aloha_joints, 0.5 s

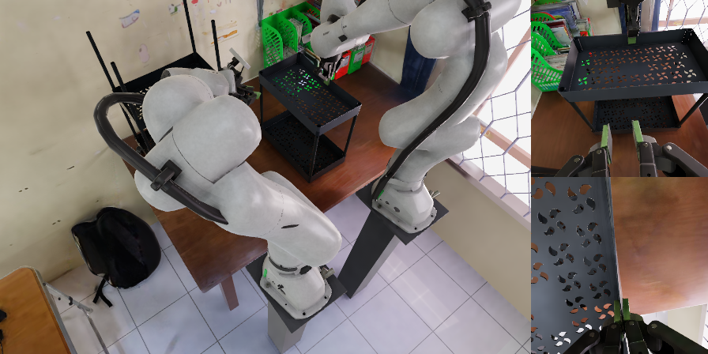R joints -39 -11 34 -146 3 137 -7, 440 -279 319, 0 -7 -100, 1 -100 7, 4. L joints 95 32 -103 -143 -39 142 110, 473 26 400, 7 -81 -58, -100 -9 0, 30. Camera -285 499 1219, 46 -32 -83, -57 -82 -1
[1.651, 0.561, -1.792, -2.500, -0.675, 2.483, 1.915, 0.34, -0.675, -0.194, 0.597, -2.552, 0.059, 2.395, -0.120, 0.04]

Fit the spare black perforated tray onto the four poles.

[1.651, 0.561, -1.792, -2.500, -0.675, 2.483, 1.915, 0.34, -0.680, -0.163, 0.605, -2.561, 0.033, 2.431, -0.097, 0.00]
